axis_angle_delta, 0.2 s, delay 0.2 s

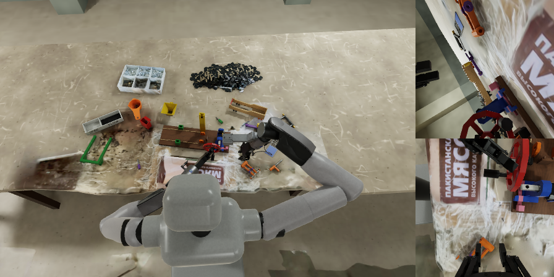R 341 -189 121, 7 29 -96, 99 -12 4, 27. L 385 -53 90, 77 -59 -24, 10 48 -87, 23. Camera -122 -22 1145, 48 -1 -88, -5 -100 -1

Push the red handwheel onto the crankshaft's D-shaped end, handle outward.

right position: 0.1 -0.1 0.2; rotation: -0.69 -0.72 -0.07 0.5; gripper: 2.7
left position: -0.3 -3.2 -1.1; rotation: -0.80 -0.27 0.54 1.8; gripper: 0.0
